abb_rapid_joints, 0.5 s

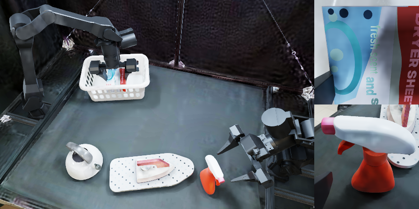R joints 15 12 13 -37 -23 -14, -80 -275 111, -44 73 -53, 86 51 -2, 86. L joints 32 106 75 -59 2 -67, 218 204 61, -2 -3 -100, 32 -95 2, 71. Camera -405 -153 745, 61 17 -78, 27 -96 0
T_ROB_R: MoveAbsJ [14.9,11.7,13.5,-36.9,-22.9,-13.8], vmax, fine, tool0;
T_ROB_R: g_MoveTo 86.0;
T_ROB_L: MoveAbsJ [31.9,106.2,75.4,-58.8,1.7,-67.1], vmax, fine, tool0;
T_ROB_L: g_MoveTo 70.7;

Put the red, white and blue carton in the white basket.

T_ROB_R: MoveAbsJ [15.2,12.5,13.5,-36.9,-22.4,-13.5], vmax, fine, tool0;
T_ROB_L: MoveAbsJ [31.9,107.3,73.1,-55.5,1.8,-67.3], vmax, fine, tool0;
T_ROB_L: g_MoveTo 66.7;
